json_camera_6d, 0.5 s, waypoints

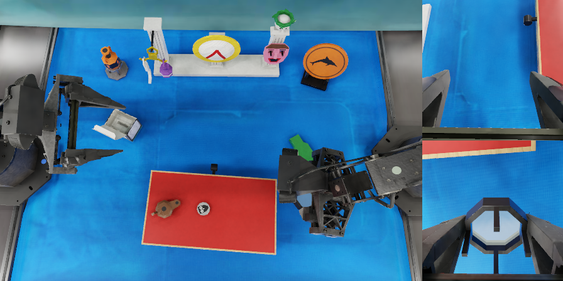R 190 115 599, -22 31 92, 15 -92 35, 49. L -160 -20 503, 87 7 48, -2 99 -10, 69. Camera 687, -1 -28 -96
{"right": {"position": [0.190, 0.115, 0.599], "rotation": [-0.965, -0.215, -0.153, 0.151, -0.925, 0.350], "gripper": 0.049}, "left": {"position": [-0.160, -0.020, 0.503], "rotation": [0.486, -0.075, -0.871, -0.022, 0.995, -0.098], "gripper": 0.069}}

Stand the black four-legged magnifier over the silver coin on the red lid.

{"right": {"position": [0.143, 0.053, 0.515], "rotation": [-0.577, -0.710, -0.404, 0.350, -0.662, 0.663], "gripper": 0.006}, "left": {"position": [-0.069, -0.054, 0.485], "rotation": [0.058, -0.268, -0.962, -0.005, 0.963, -0.268], "gripper": 0.069}}
